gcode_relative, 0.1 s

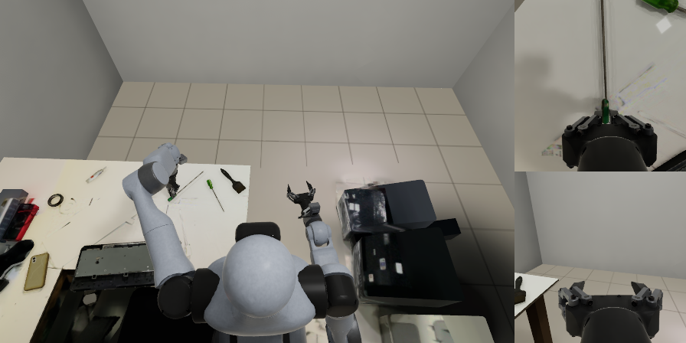R 541 -205 123, 96 14 -23, 14 -99 0, 90. L 548 419 27, -17 17 -97, -69 -73 0, 14. Camera -142 3 1266, 55 -1 -83, -4 -100 -1

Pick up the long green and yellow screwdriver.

T2 G91 G1 X-0.5 Y-2.2 Z-3.4 A-0.6 B-0.1 C1.2 S0.0
